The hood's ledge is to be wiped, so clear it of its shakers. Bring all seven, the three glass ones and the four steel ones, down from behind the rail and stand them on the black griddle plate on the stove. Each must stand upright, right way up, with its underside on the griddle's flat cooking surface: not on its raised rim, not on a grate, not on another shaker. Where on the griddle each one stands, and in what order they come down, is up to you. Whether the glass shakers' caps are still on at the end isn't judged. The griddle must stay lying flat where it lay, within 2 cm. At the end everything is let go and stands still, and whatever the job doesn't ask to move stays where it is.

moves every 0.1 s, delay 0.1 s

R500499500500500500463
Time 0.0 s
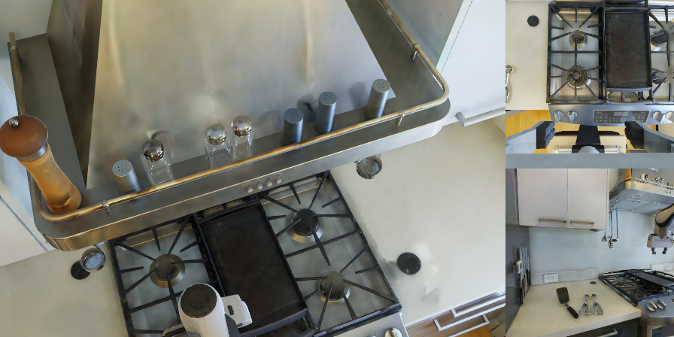C557 R464809334500600503594500533079e501726222

R500497500501500500464
R497481501505500502481
R495466502509500503500
R492444503514500505506
R490428501518500507500
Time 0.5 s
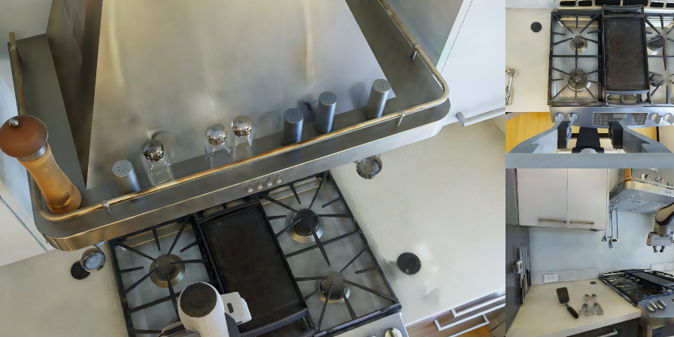C557 R463804335498600507594499533042e502727220

R489419498520500508500
R488416495521500508500
R488417493520501508500
R487419494519501508500
R487421496519501508500
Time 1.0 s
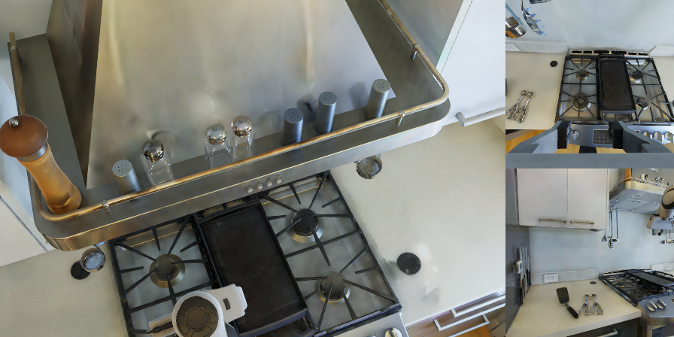C557 R460774338489593534594498534042e506735208

R486422498518501509500
R485422500519501509500
R485422502518501509500
R485422502518501509500
R486422502517501509500
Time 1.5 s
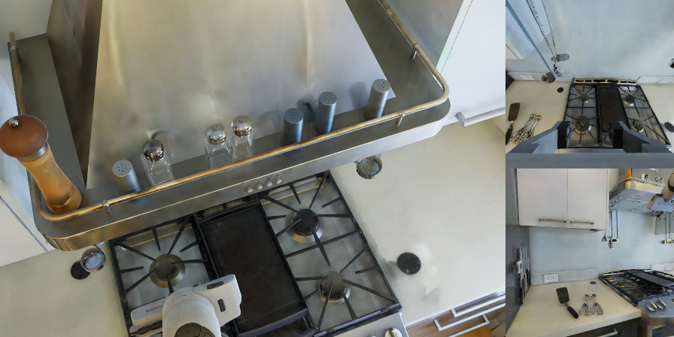C557 R456743339482580558594498533042e508739203

R487422501515501508500
R488421501514500507500
R488421503513500507500
R488420506512501506500
R488420510510501506500
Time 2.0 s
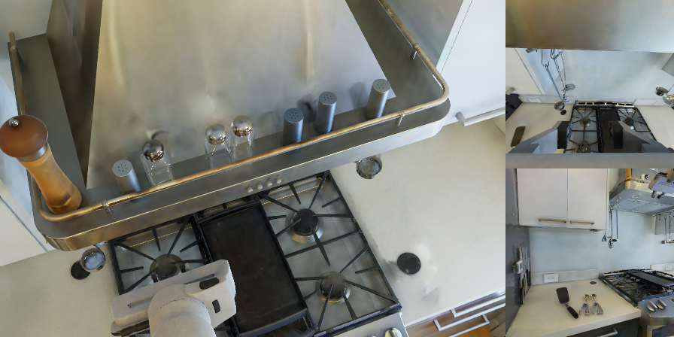C557 R453709336474561575594498534042e507738204

R487420513509501505500
R488419515508501504500
R488419516507502504500
R490424515505502503500
R491429514504502503500
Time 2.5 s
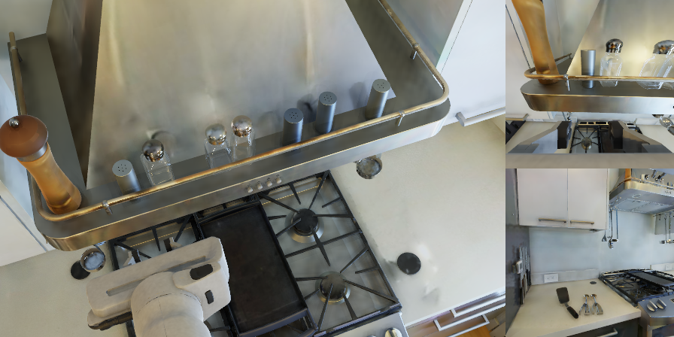C557 R451681336470548582594499535042e505733210

R492444513503502502500
R494457513501502501500
R495476512
R496488511498503500500
R497495509498503500500
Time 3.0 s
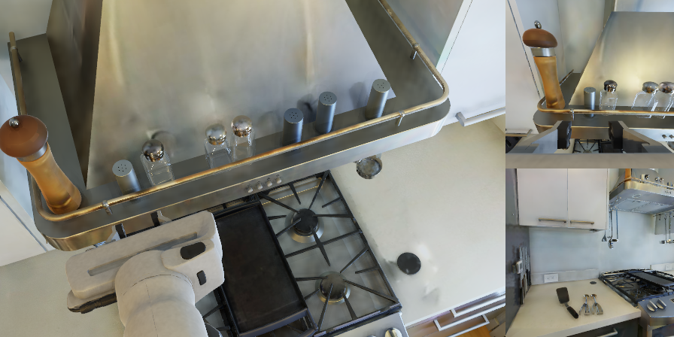C557 R449663338469543585594499535042e501728218

R497498508498503500500
R498499506498502500500
R498499506
R498499506
R499499506
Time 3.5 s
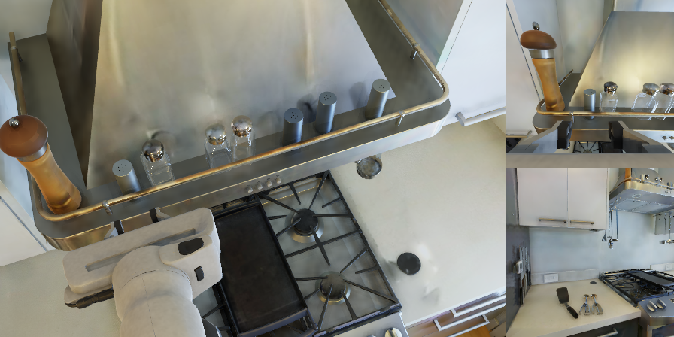C557 R449663339469544585594500534042e500727219

R499499504
hold
hold
R501500498
R501501497
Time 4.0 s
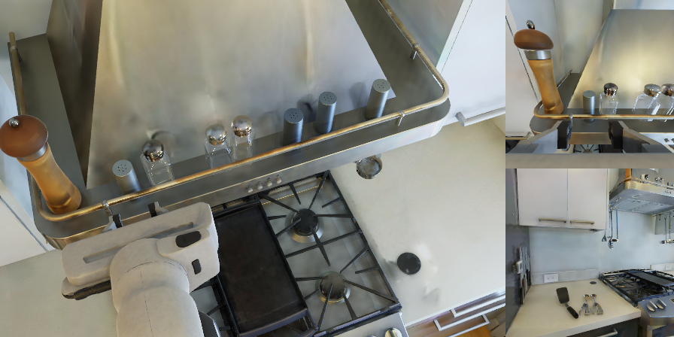C557 R448662340470544584594500533042e499726221

R501501498
R501502498
R501502498
R501502498
R500502498
R500502498
R500502498
R501502498
R501502498
R501502498
R501502498
R501501498
R501501498
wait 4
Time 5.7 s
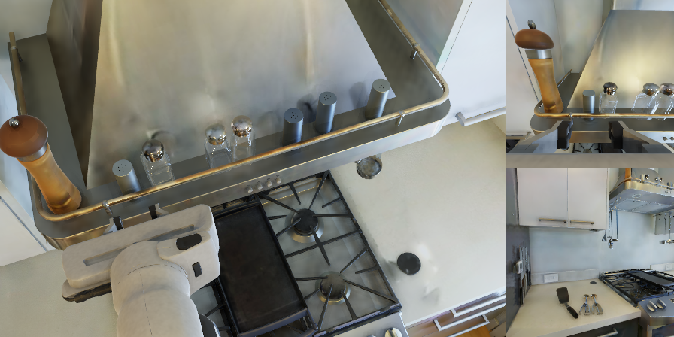C557 R449663340470544585594500533042e499727220

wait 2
R497501504500502500500
R495503507500504500500
R487508517498509499500
R480512526498512499500
R480512533498512499500
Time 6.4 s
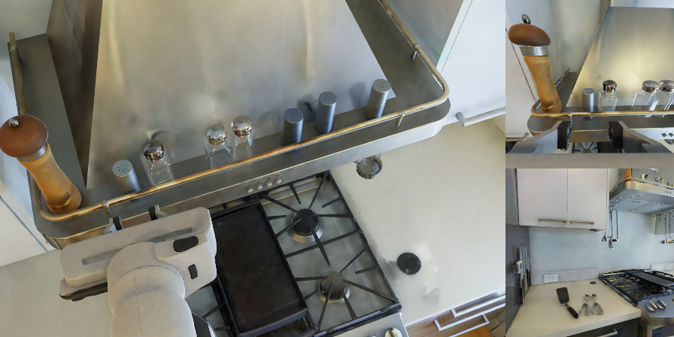C557 R448665340474545585596500529042e498726221

R483509539498509499500
R488505542499505500500
R492501542
R494496534
R494494531
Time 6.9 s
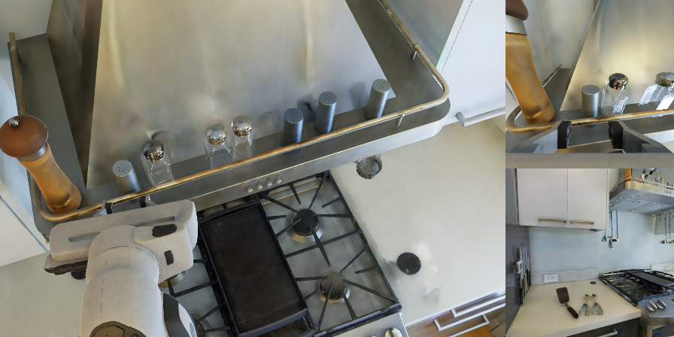C557 R443671350482548586598500520042e493724224

R494493528
R494493527
R494493525
R495493525
R495493524
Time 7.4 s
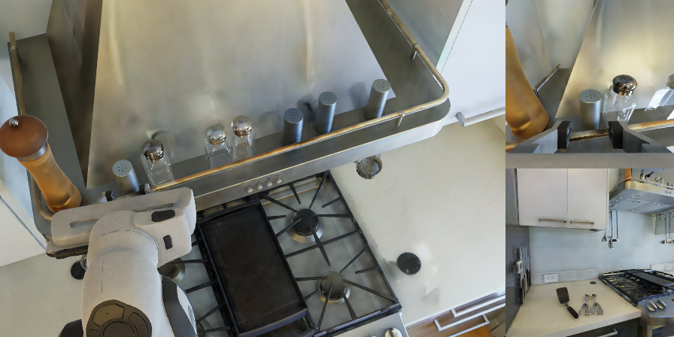C557 R442672355482548586598500520042e492723228

R495493524
R495493524
R495493522
R495492520
R496492517
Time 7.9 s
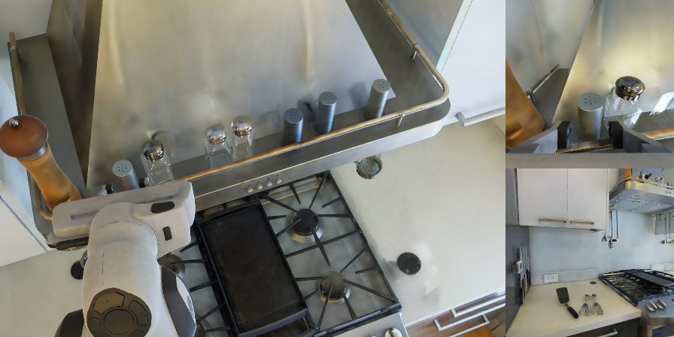C557 R441673358482548586598500520042e492723230

R496491515
R497491515
R497491514
R497493514
R498495510
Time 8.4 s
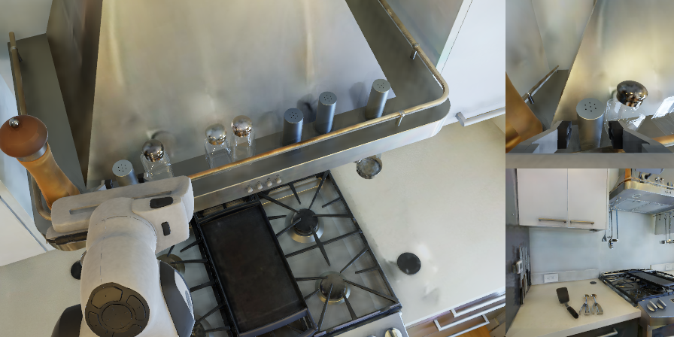C557 R441672360483548586598500520042e491722231

R498497506
R499498501
R500499497
R501500496
R501501496
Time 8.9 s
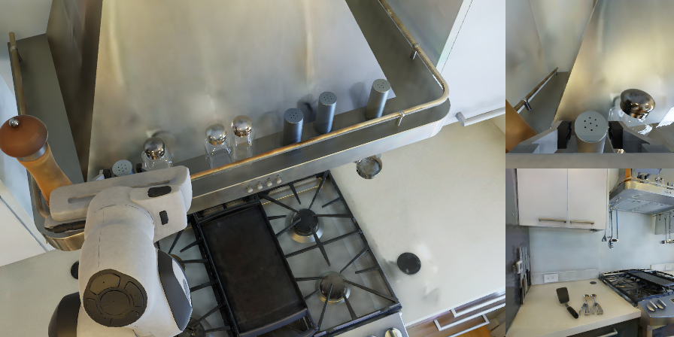C557 R440670363483547587598500520042e490721235

R501502496
R501502496
R501502496
R501502497
R501502497
R501502497
R501502497
R501502497
R501502497
R501503497
R501503498
R501502499
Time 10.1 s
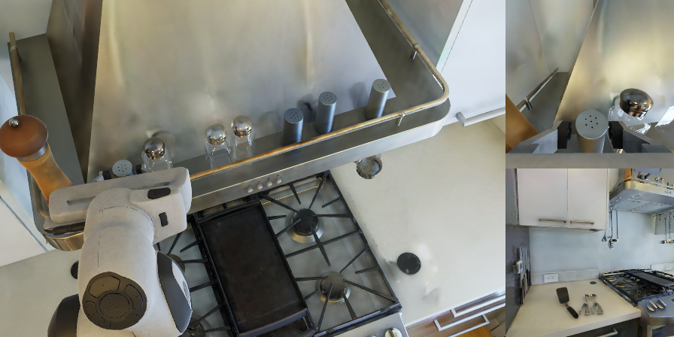C557 R440670362483547587598500520042e490721234

hold
hold
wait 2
R500500501500500500495
R500500501500500500495
R500500501500500500493
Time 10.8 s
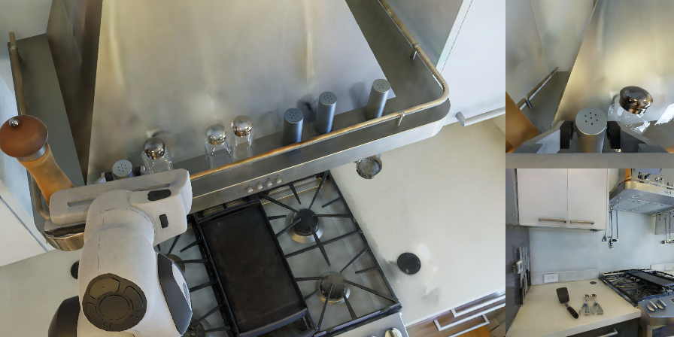C557 R440671362483547586598500519035e490722233

R500500500500500500493
R500500500500500500495
R500500501500500500493
R500500501500500500495
R500500500500500500495
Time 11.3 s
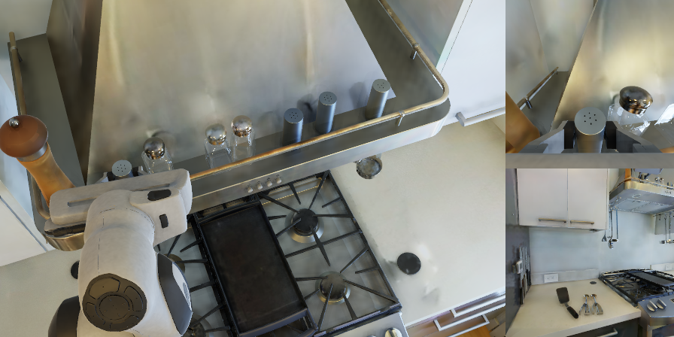C557 R440671362483547586598500519030e490722234

R499494502500497500506
R498489504500494500500
R496474506500487500500
R494460508500480500500
R495451504500477500500
R497448500501477499500
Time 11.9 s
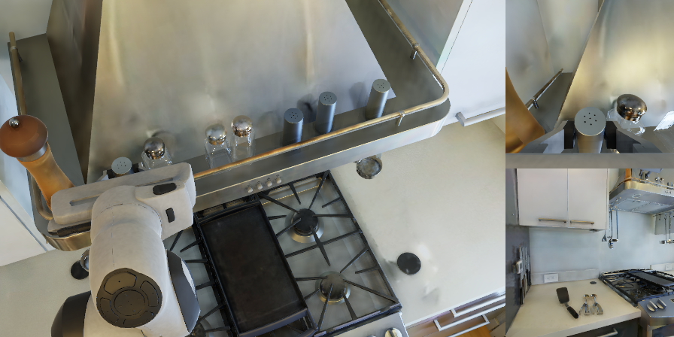C557 R441666361475547585596501528030e491721235

R502460487501482499500
R507472476501486499500
R510482468501489499500
R514495463501490499500
R518504459501491500500
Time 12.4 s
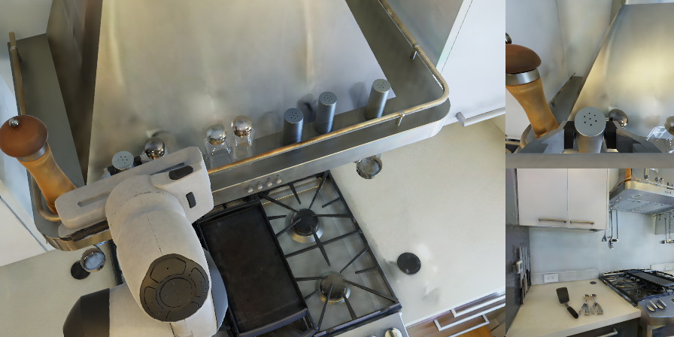C557 R445655355463548580591501542030e494721239

R520511458501491500500
R519526465501491500500
R517537473501491499500
R512547485501491500500
R508551494502491500500
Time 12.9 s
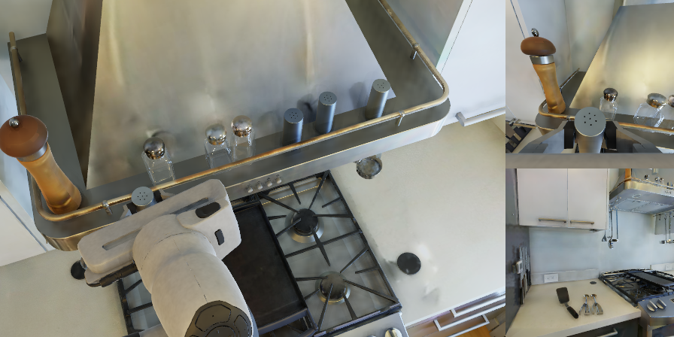C557 R453660342459549577588501547030e501724227

R506552499503491501500
R505551500503491501500
R506550500503491501500
R506548499503491501500
R506547499503491501500
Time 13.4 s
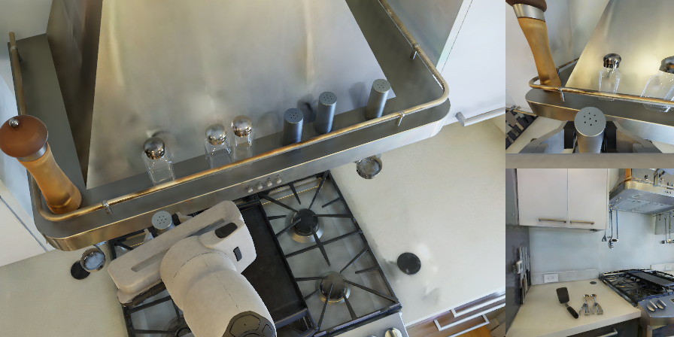C557 R456680343454550574585501552030e508730217

R505546500504492502500
R505545502504492502500
R504545505504492502500
R504544507504492502500
R503543508504492502500
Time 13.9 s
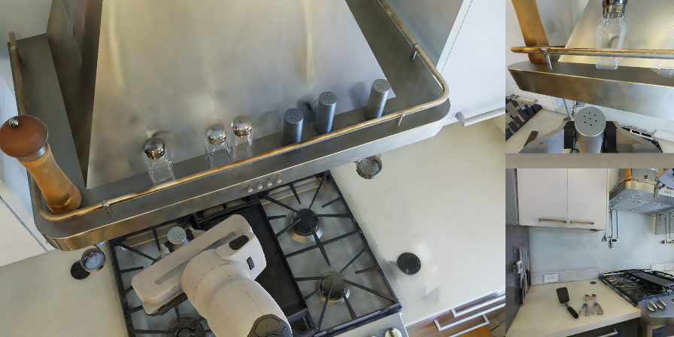C557 R459698346450550571582501557030e514734212

R502542511504492502500
R502540513504492502500
R502539514504493502500
R501537517504493502500
R500536519504494502500
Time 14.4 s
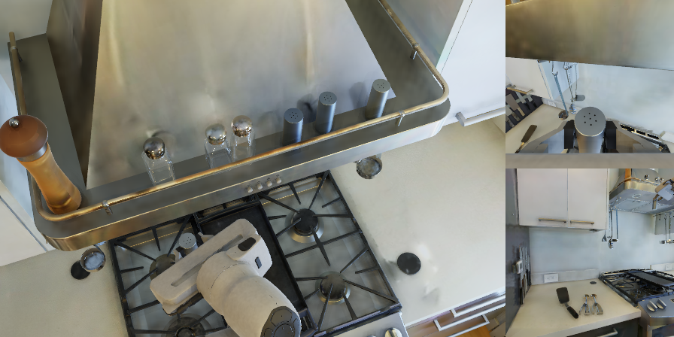C557 R461716352446550568579501562030e519736212

R500535521504494502500
R499535524504494502500
R499534528504494501500
R498534531503495501500
R498535535503496501500
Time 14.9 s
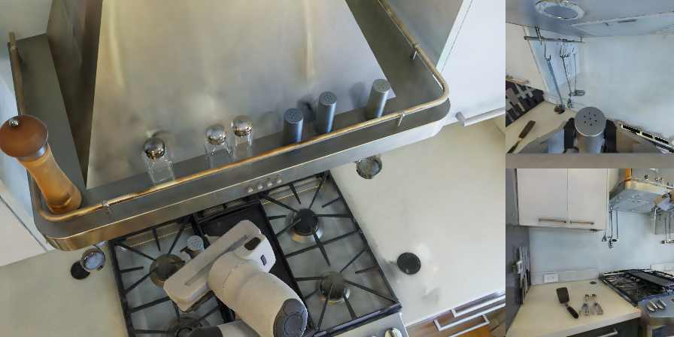C557 R462734358441549565575502567030e525736218

R497535537503496500500
R497536538503497500500
R497536539503497499500
R498536539503497499500
R498536539503497499500
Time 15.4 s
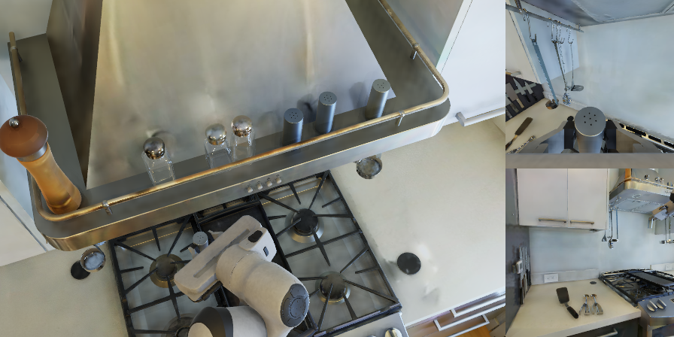C557 R462748367438548562572502570030e530734227

R499536539503497499500
R499536539503498499500
R499536538503498499500
R500536538503498498500
R500536539504499498500
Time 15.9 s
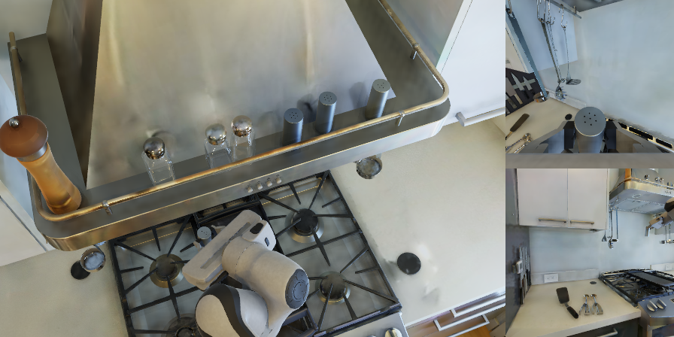C557 R463763377435548559568503573030e535733241

R501534540504499498500
R502533541504500498500
R502533541503501497500
R503532541503502497500
R503533541503502496500
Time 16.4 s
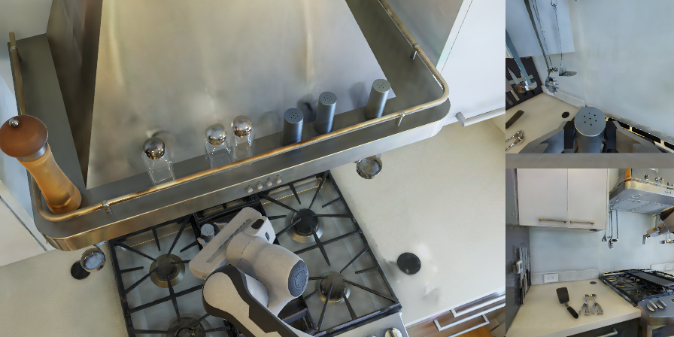C557 R463780387432546557566504575030e540736257

R504533541504502496500
R504532541504502496500
R504531541504502497500
R504530540504502498500
R505529539505501499500
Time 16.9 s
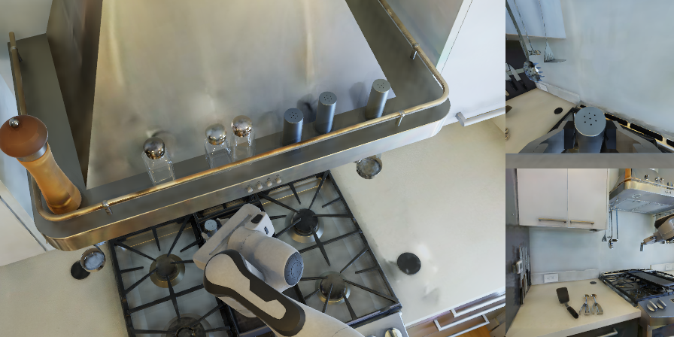C557 R463796398434549557567503575030e542740274

R505529538505501500500
R505530538505500501500
R505530538505500501500
R505531539506500501500
R505531540506500501500
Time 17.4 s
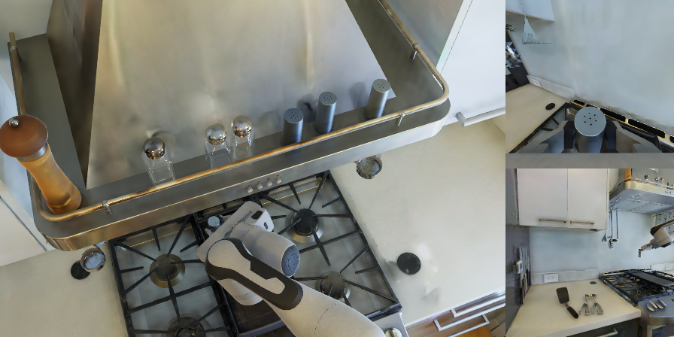C557 R464811408435551557567503574030e542747288

R505531541506500501500
R506532542506501501500
R506532542507501500500
R506533543507501500500
R506534541507501500500
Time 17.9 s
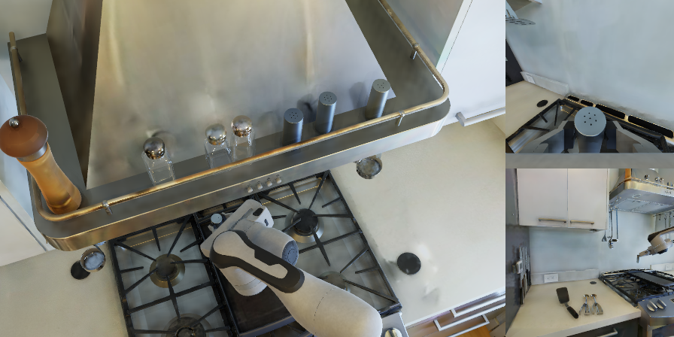C557 R464828418434550556567504575030e543760301

R507535541506501500500
R508536540506501500500
R508537535506501499500
R507536529506501499500
R507532525506501499500
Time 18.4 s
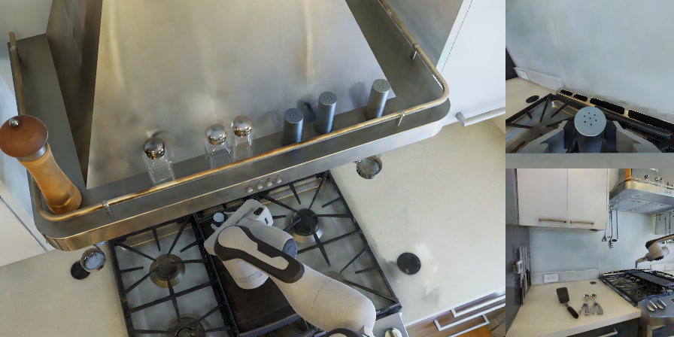C557 R464842425433550556566505575030e543772309

R507525522507502499500
R508516520507502498500
R508511519507502498500
R508508517506502498500
R509507517506502497500
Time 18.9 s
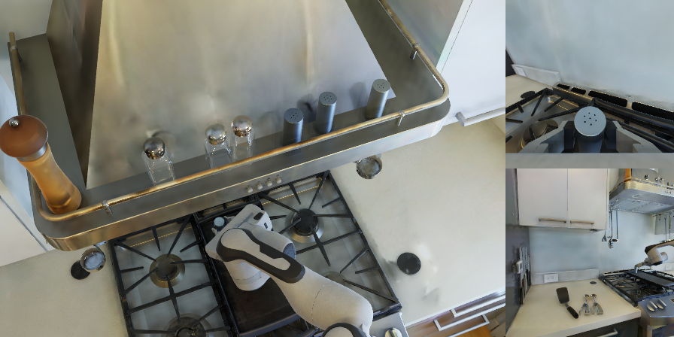C557 R464853427432548556566506575030e544782313

R509506516506502497500
R509504516506502497500
R508503515506502497500
R509504515506502497500
R509505515506502497500
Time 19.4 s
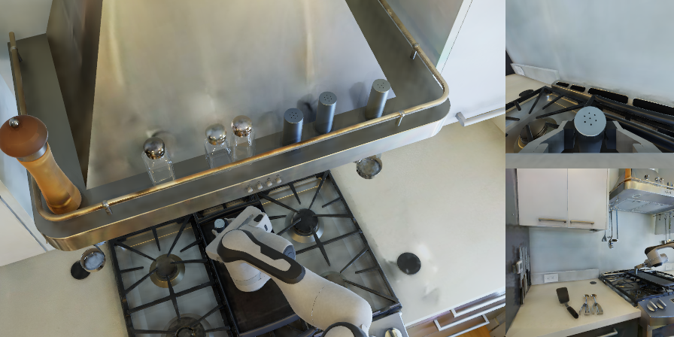C557 R464856428432548556566506575030e544785314

R509505515506502497500
R509502516506502497500
R509500516506502496500
R509499515506502496500
R509499515506502496500
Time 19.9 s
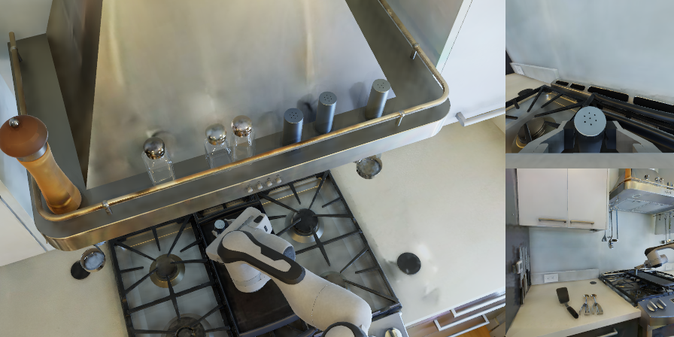C557 R464858428432548556566506575030e544787314

R509499514506502497500
R509499514505502497500
R507499512504501498500
R505499509503501498500
R502499505
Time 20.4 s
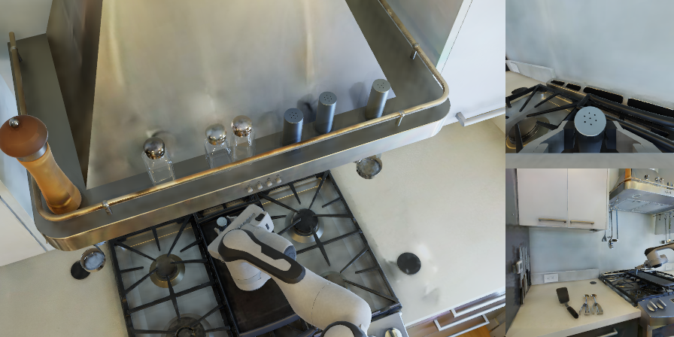C557 R466858431434547559567501574030e544788315

hold
hold
hold
hold
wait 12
R501499499500500500526
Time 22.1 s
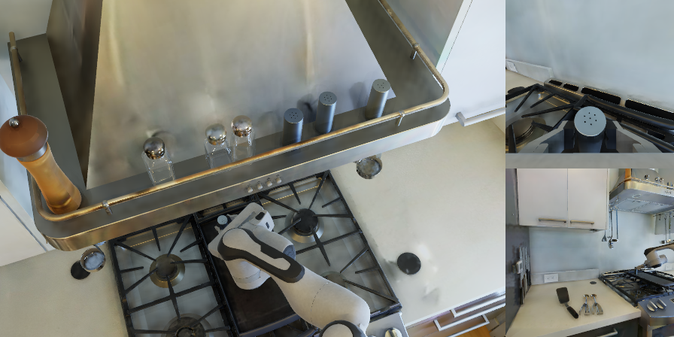C557 R466858432435547560567500574030e543788315

R501499499500500500526
R500499499500500500517
hold
hold
hold
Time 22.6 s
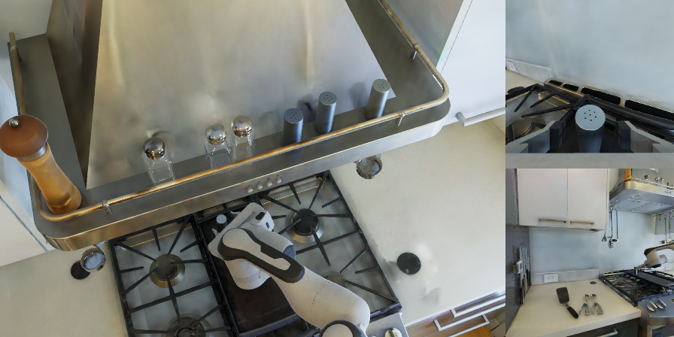C557 R466858432435547560567499574055e543788315

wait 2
R504494496
R507488493
R516470484
R524455477
R526441467
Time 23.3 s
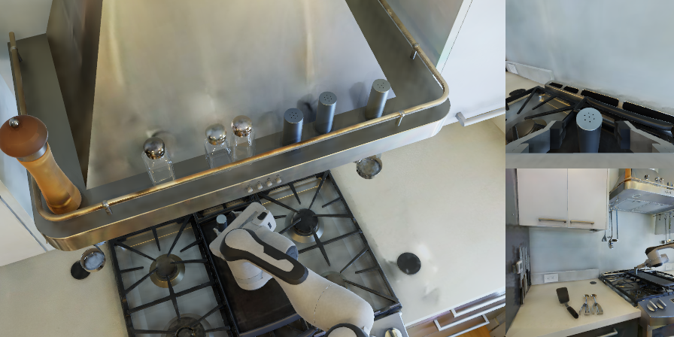C557 R468853430435545561568499573055e546786312

R524434459497501499500
R513433451495503498500
R504435447494504498500
R497438446494506497500
R496439447494507497500
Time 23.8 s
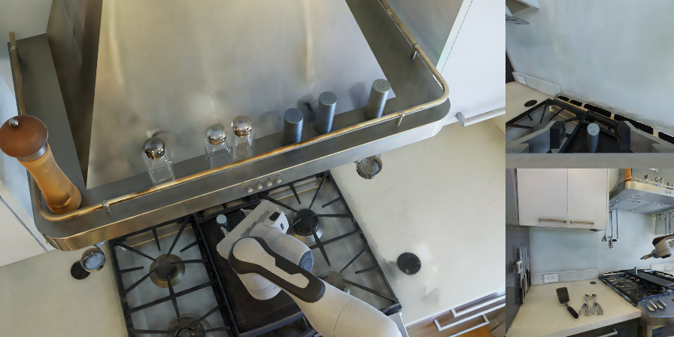C557 R474826418436542564570498572055e553769296

R496440449494508497500
R498441450494509497500
R500442452494510496500
R501443453494510496500
R500444454494510496500
